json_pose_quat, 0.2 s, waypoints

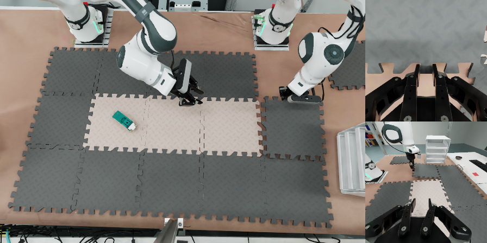R 489 100 227, 9 76 -65, 99 -12 0, 42. L 408 529 67, -1 -2 -100, -3 -100 2, 25. Camera 872 45 1041, -32 -2 -95, -2 100 -1
{"right": {"position": [0.489, 0.100, 0.227], "rotation": [0.278, -0.681, -0.601, -0.314], "gripper": 0.042}, "left": {"position": [0.408, 0.529, 0.067], "rotation": [0.010, 1.000, -0.017, -0.006], "gripper": 0.025}}

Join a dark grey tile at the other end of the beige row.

{"right": {"rotation": [0.276, -0.683, -0.598, -0.315]}, "left": {"position": [0.404, 0.527, 0.057], "rotation": [0.013, 0.999, -0.030, -0.001], "gripper": 0.000}}
